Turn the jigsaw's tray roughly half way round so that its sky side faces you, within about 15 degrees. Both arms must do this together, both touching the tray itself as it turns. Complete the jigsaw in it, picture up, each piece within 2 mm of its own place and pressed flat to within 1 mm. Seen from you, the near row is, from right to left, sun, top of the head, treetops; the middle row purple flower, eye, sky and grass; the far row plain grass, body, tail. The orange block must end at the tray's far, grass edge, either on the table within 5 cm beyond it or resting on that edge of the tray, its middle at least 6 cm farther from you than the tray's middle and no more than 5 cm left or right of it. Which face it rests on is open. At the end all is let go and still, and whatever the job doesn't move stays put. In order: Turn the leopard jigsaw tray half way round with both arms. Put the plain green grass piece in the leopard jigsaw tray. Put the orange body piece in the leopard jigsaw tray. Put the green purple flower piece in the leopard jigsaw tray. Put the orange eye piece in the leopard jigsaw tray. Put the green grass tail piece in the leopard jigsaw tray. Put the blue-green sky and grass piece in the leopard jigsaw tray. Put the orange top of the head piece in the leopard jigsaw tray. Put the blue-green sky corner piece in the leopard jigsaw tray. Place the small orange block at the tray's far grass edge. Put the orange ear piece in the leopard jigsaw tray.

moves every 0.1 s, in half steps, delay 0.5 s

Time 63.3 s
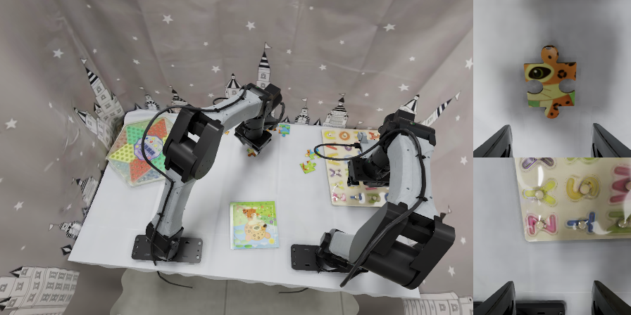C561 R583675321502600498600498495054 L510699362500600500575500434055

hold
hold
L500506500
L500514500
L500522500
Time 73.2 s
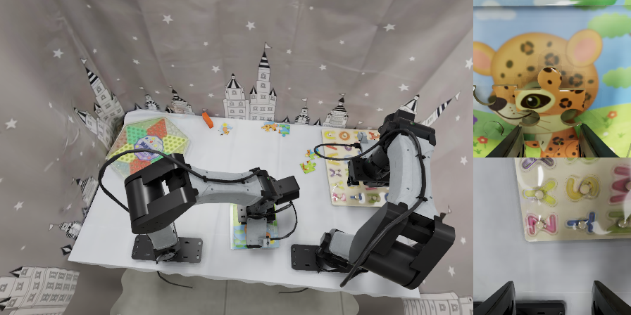C561 R583675321502600498600498495054 L506704305499600499400499496038

L497502506
L498502498
L499502494
L499502494
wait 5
L500502498
hold
hold
hold
hold
L506498501
L510496503
L508496503
L508496503
L504498502
L500502500
hold
hold
hold
hold
L500502500500500500518
L500500500500500500518
L500500500500500500510
hold
hold
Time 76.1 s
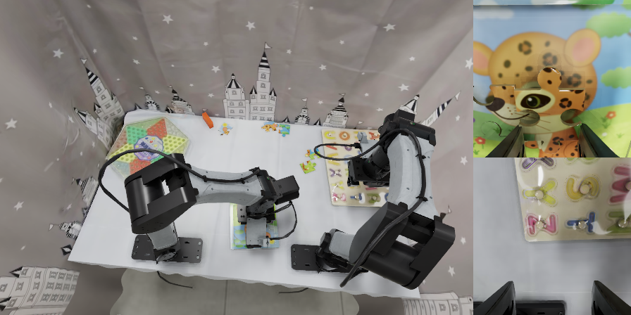C561 R583675321502600498600498495054 L505704305498600499400498496038

hold
R495504507500490500500 L498482502500494500500
R489510515500478500500 L496464502500490500500
R475522537500448500500 L477422508500464500500
R463534554500420500500 L461380516502442498500
R451544575500390500500 L426386527502404498500
R444550586502370500500 L389418535500376500500
R441552596504358500500 L359456536495358507500
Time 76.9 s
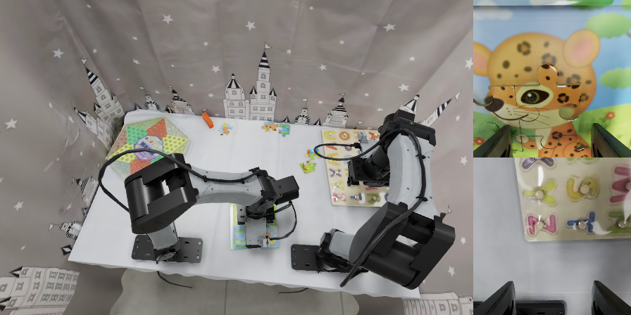C561 R583675321502600498600498497054 L505704305497600499400497495055

R442548604508352501500 L352476531493352509500
R446542606512356501500 L360476530495350507500
R450538601512360501500 L366474529496350504500
R461536576510374501500 L366474529498350502500
R473534557508386501500 L366474529498352502500
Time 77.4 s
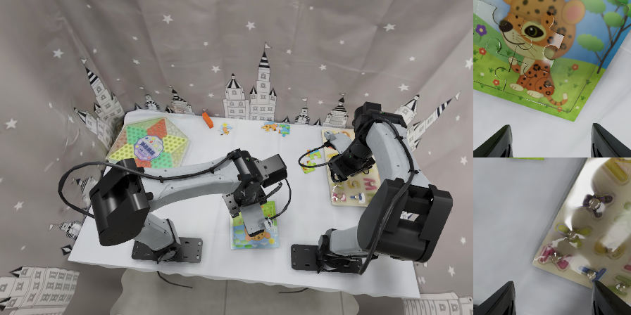C561 R572685334502600495581502559054 L492688310502600501418502442055

R487530533506404501500 L368476527496354502500
R494528521504416502500 L372476527496356502500
R495524513502432500500 L382476526498364500500
R494526505500444500500 L390470531502372500500
R496524496498458500500 L405470533502388502500
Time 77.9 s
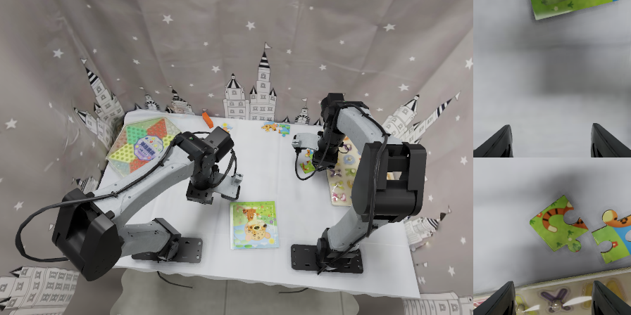C561 R562694351502600499513500599054 L467683317501600500503500400055

R495522494496466500500 L417474532502400502500
R495516494496476500500 L432478527502418502500
R495514494496484500500 L440480522502428502500
R495512492496490500500 L451480517502442502500
R495510490496494500500 L461482516502452502500
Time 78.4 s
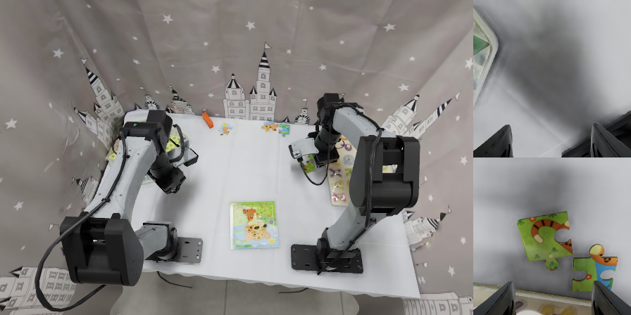C561 R561697354502600503474497597054 L444680323501600498581498442055

R495510490496494500500 L471484511502466502500
R495510490496496500500 L477486510502474502500
R495508492 L485488508502482502500
R497506494 L488488505502488502500
R498504498 L490488505502490502500
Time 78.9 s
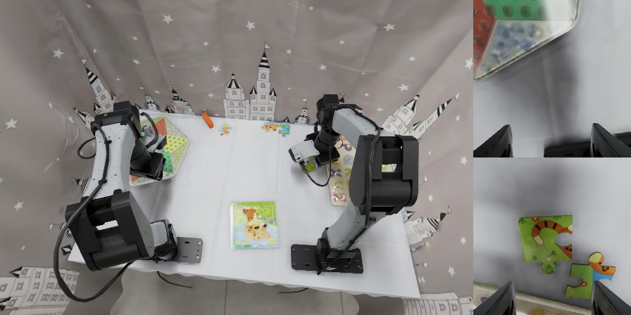C561 R561698355501600504466497594054 L434678328501600498598499482055

L490488505504492502500
L490488505504494502500
L490488505502496504500
L492490505
L496494502
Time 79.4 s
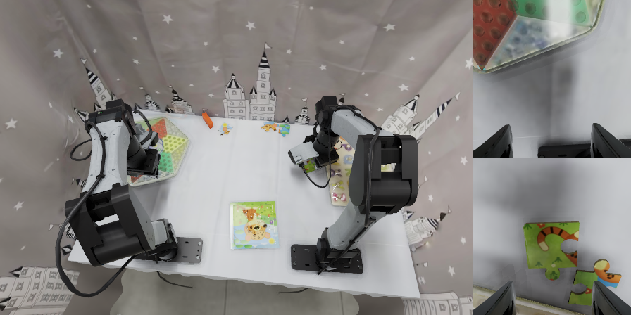C561 R560699354501600502464498593054 L433678329501600498600498492055

L496498498
L496500498
hold
hold
hold
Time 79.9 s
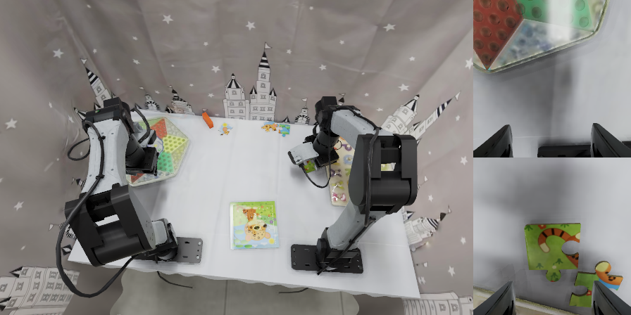C561 R560700354501600502464499593054 L432676330501600499600499494055

hold
hold
hold
hold
R498508498
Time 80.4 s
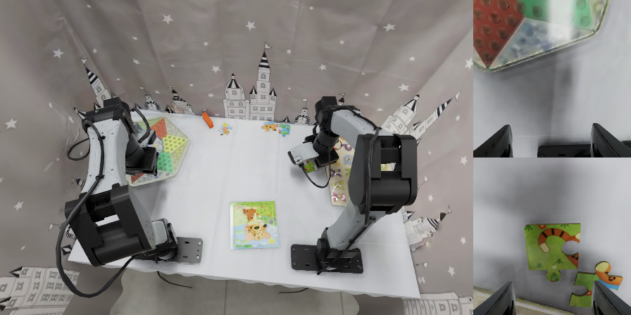C561 R560700354501600502464499593054 L432676329501600499600499495055

R494516499
R494524497498498500500
R494528497
R496524498
R498518500
R498514500
R500512500
R500510498
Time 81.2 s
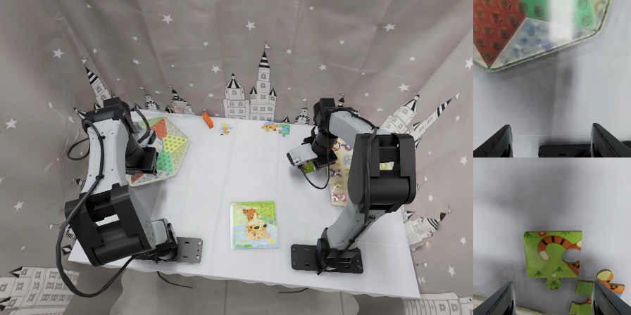C561 R559702353501600501463499593054 L432676329500600499600499495055

R500508498
R500506498
R500506498
R500504498
R500504496
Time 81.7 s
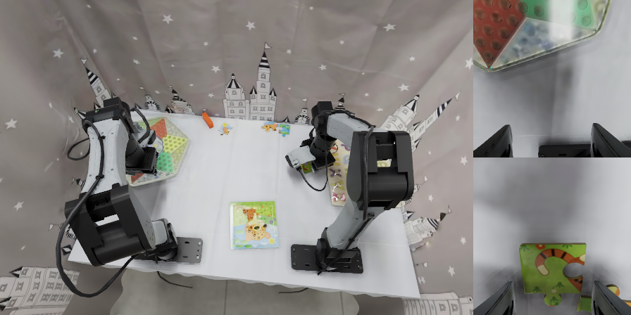C561 R559705353501600502463499593054 L432676329500600499600499495055

R500502496
hold
hold
R500502500
hold
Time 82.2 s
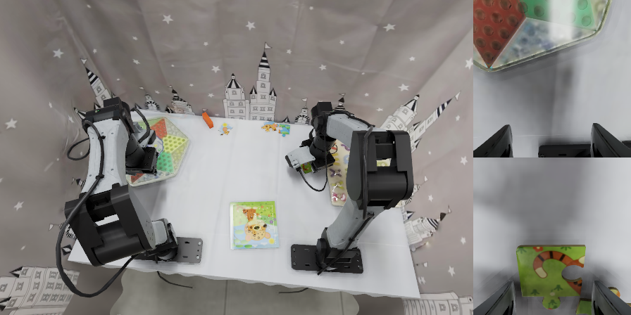C561 R559706353501600502463499593054 L432676329500600499600499495055

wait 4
R500502500500500500481
R500502500500500500481
R500502498500500500489
hold
hold
hold
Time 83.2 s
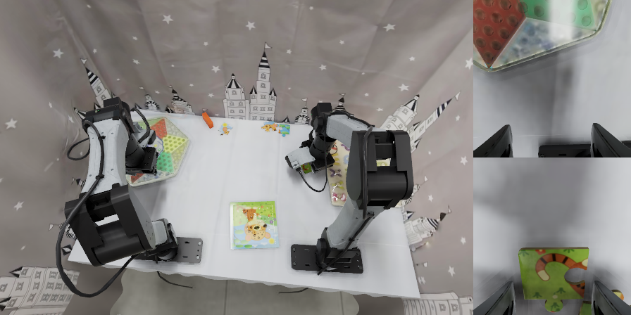C561 R559706353501600502463499593046 L432676329500600499600499495055

R500486496500502500506
R498470496
R474436482500532500500
R453402468500560500500
R402404447504588500500
R369426430504608498500
R346460409500620500500
R347484398496630500500
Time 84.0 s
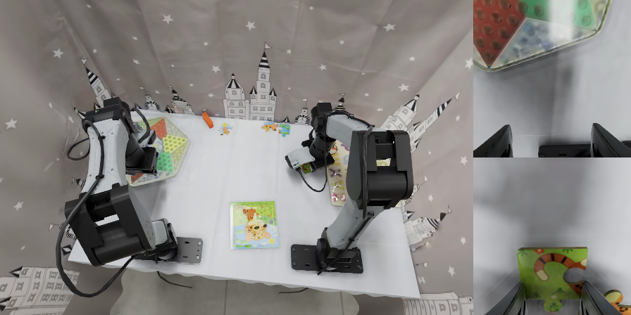C561 R558705352501600500466500594039 L432676329500600499600499495055

R350486402498638500500
R342482409504644500500
R339480413506644501500
R333480416506642501500
R361492431506640501500
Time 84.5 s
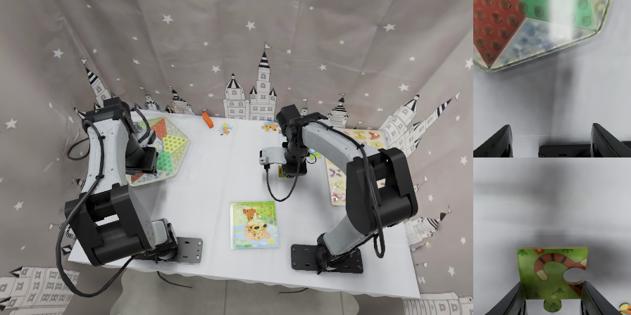C561 R532695338503600500514500599039 L432676329500600499600500495055

R390504440506638503500
R440514460506624503500
R470518483509608505500
R488516497509584505500
R492516501507564505500
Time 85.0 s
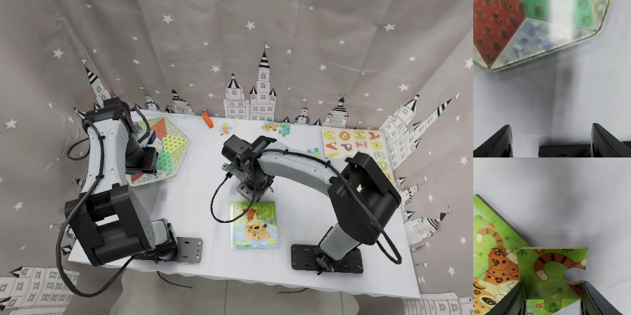C561 R505695318505600498571498571039 L432676329500600499600500495055

R488508505509546505500
R485502508509532507500
R485496510509520505500
R487494511507512505500
R487492511507508505500
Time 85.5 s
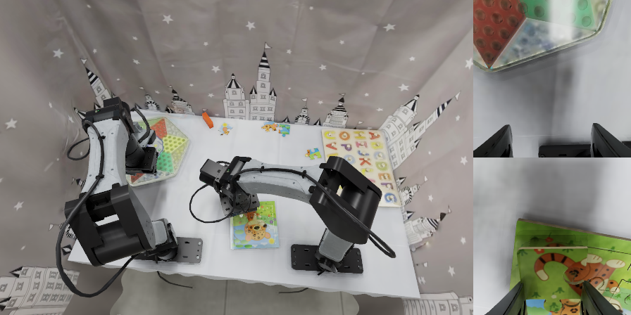C561 R500701309505600495598496518039 L432676329500600499600500495055

R489492511507504505500
R491492511506502503500
R491492511506500503500
R491492511506500503500
R491492511506500503500
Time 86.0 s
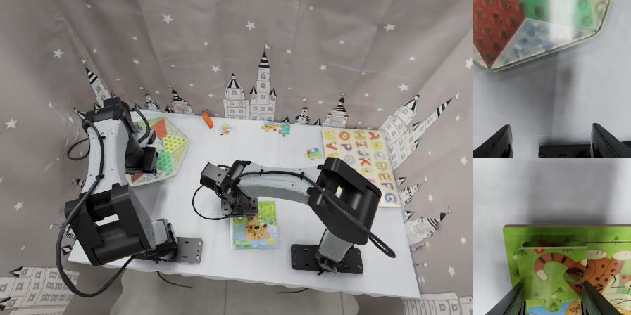C561 R499702308504600496600496504039 L432676329500600499600500495055

R493492511
R495492509
R495492507
R494492505
R494492503
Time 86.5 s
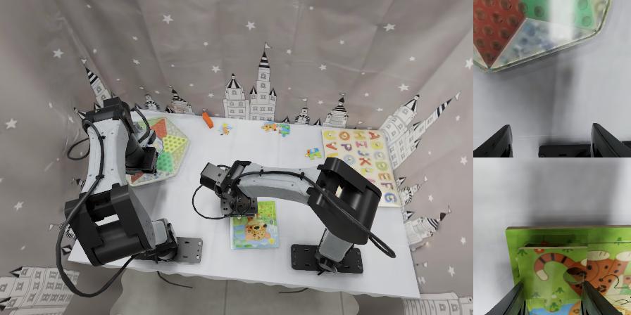C561 R499702308503600496600497503039 L432676329500600499600500495055

R496494502
R498496502
hold
hold
hold
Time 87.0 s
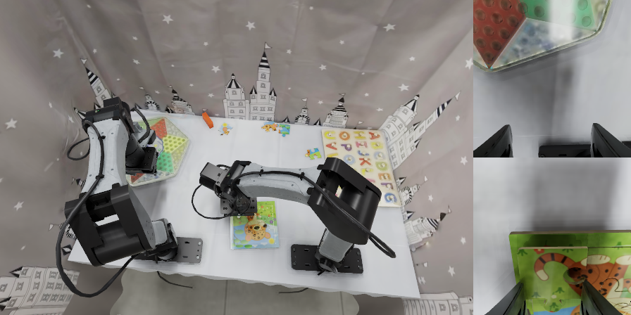C561 R498702309503600498600497503039 L432676329500600499600500495055

R502504498
R505510493
R507514491
R511516489
R515520485
R515520485
R513516487
R513514489
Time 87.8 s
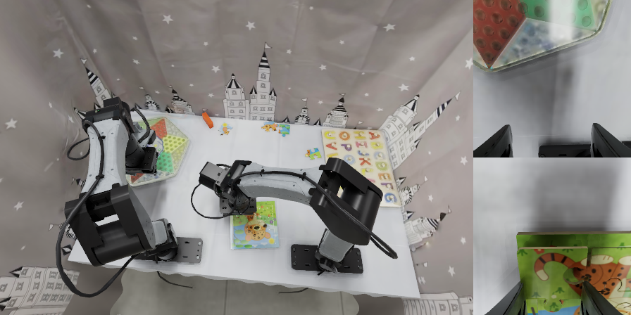C561 R497701310501600500600499503039 L432676329500600499600500495055

R511510491
R511510491
R511510491
R511510491
R511510493
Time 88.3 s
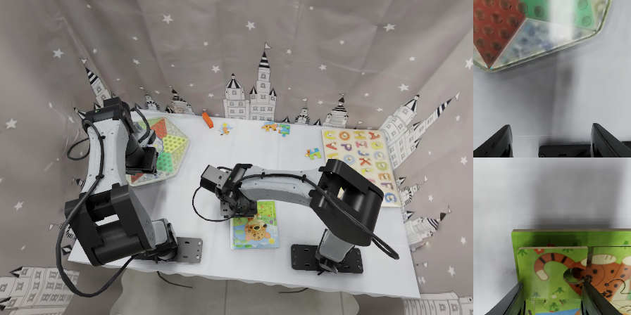C561 R498703308501600500600499503039 L432676329500600499600500495055

R508506495
R504502498
hold
hold
hold
R500500500500500500516
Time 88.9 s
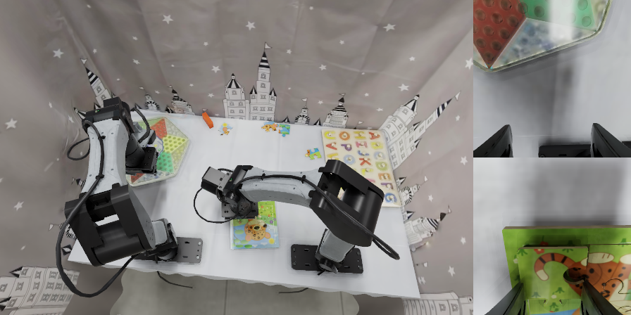C561 R499704307502600499600498503039 L432676329500600499600500495055

R500500500500500500516
R500500500500500500510
hold
hold
hold
R502484502
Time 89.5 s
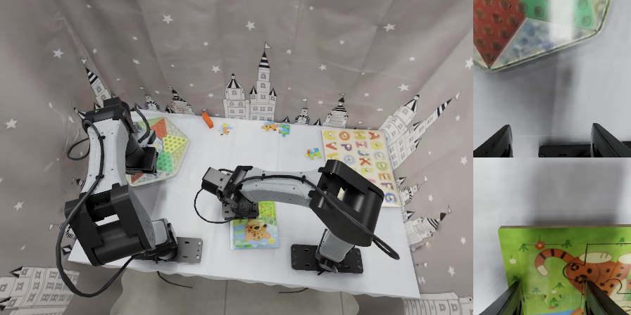C561 R499704307502600499600498503054 L432676329500600499600500495055

R502468502500504500500
R529442525498526500500
R555420551498550500500
R599436589498566498500
R631462608496572496500
R650490612493568495500
R651500610493564495500
R647502610494558497500
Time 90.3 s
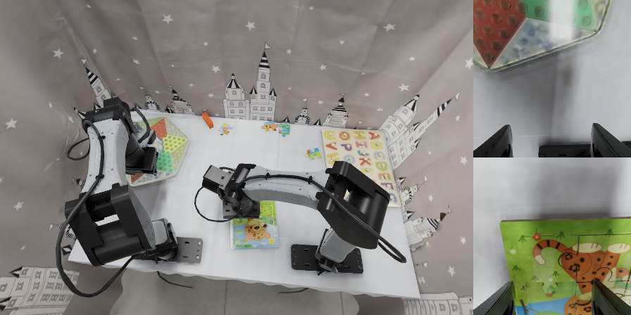C561 R502698310500600500600500494054 L432676329500600499600500495055

R642502615496556498500
R632502620496552498500
R626504614496548500500
R610506598496546500500
R597512583494546501500
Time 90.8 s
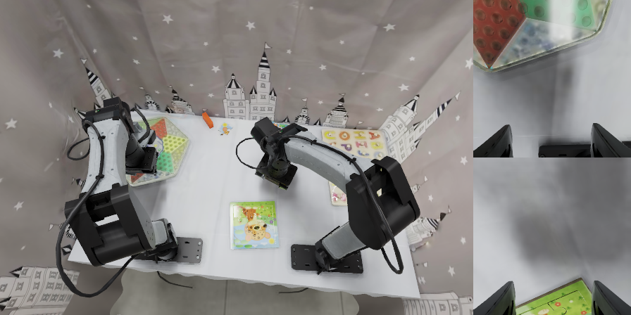C561 R531693334500600499582500443054 L432676329500600499600500495055

R563524550494548501500
R539534528494552501500
R517536508494548501500
R509536507496546500500
R507532505496536500500
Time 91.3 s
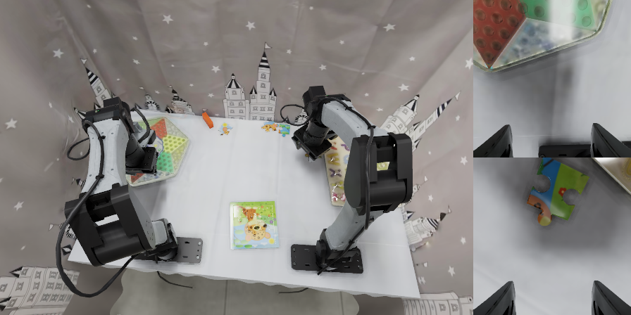C561 R556693357500600500555500416054 L432676329500600499600500495055

R506532501496530500500
R506528499494520501500
R506526497494514501500
R506522497494508501500
R506520497494506501500
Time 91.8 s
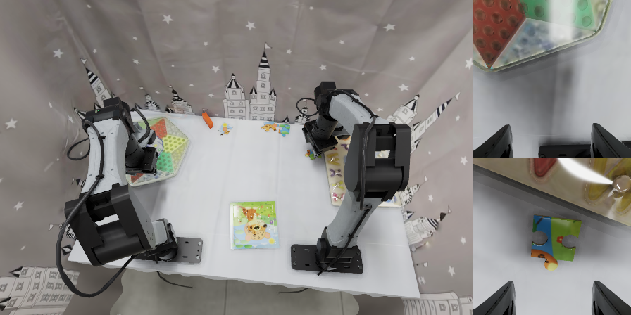C561 R559696361499600500530500405054 L432676329500600499600500495055

R506520495494504501500
R506520495494502501500
R506516495
R504510498
R502504498
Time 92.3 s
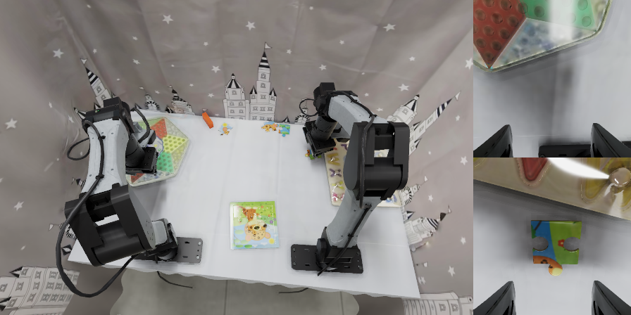C561 R559697361499600500523500403054 L432676329500600499600500495055

hold
hold
hold
hold
R500508500
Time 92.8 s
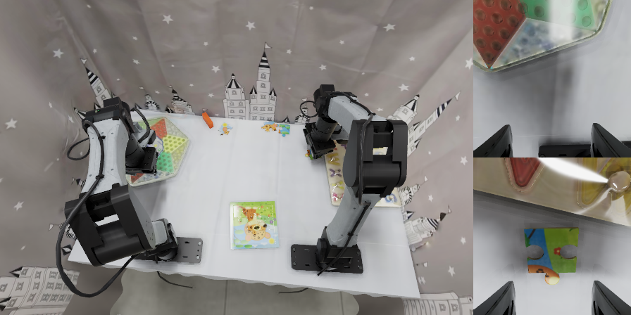C561 R560700361499600498522498402054 L432676329500600499600500495055

R500516502
R500524502
R500526504
R498522504
R499518506
R499512506
R499510506
R498508504
R498508502
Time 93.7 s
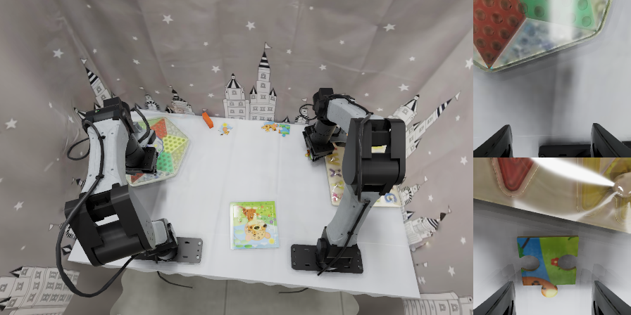C561 R560704360499600497521497402054 L432676329500600499600500495055

R498504500
R498504500
R498502502
hold
R498502502500500500480
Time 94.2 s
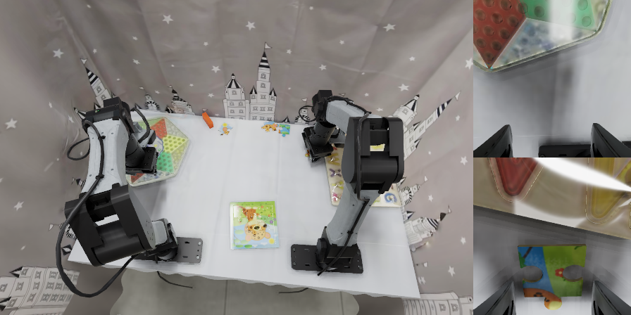C561 R560706361499600498521498402054 L432676329500600499600500495055

R498502502500500500480
R500500500500500500489
hold
hold
hold
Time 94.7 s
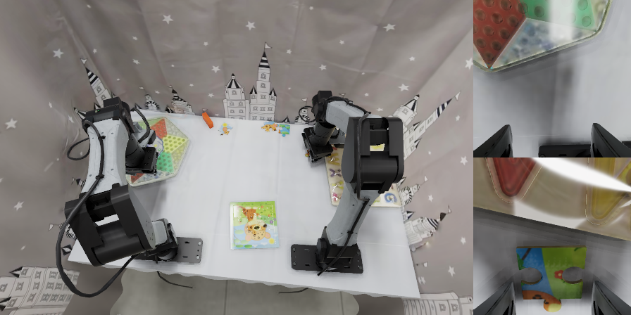C561 R560706361499600498521498402045 L432676329500600499600500495055

R498484498500496500506
R496466496500492500500
R480436482500456500500
R467408469500422500500
R421408435504382502500
R384420407506356503500
R357452373502340502500
R351476358498336500500
